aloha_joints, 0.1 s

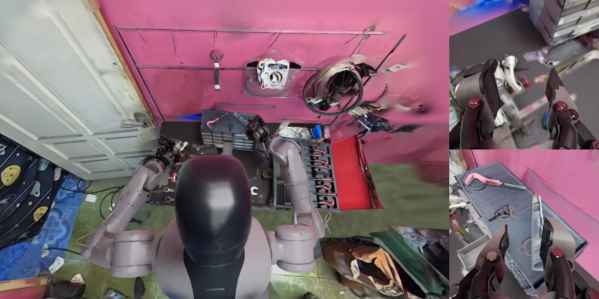R joints -64 -60 79 -103 -53 -26 37, 553 -154 275, 73 63 -26, 67 -73 12, 37. L joints 78 -48 -67 -105 49 -5 -25, 496 193 145, 76 -46 -47, -51 -86 0, 50. Camera -20 -27 1283, 41 -2 -91, -3 -100 0
[1.359, -0.830, -1.165, -1.827, 0.861, -0.079, -0.443, 0.42, -1.123, -1.040, 1.382, -1.796, -0.920, -0.462, 0.651, 0.31]

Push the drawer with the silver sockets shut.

[1.359, -0.830, -1.165, -1.827, 0.861, -0.079, -0.443, 0.41, -1.252, -1.079, 1.369, -1.974, -1.002, -0.302, 0.684, 0.22]
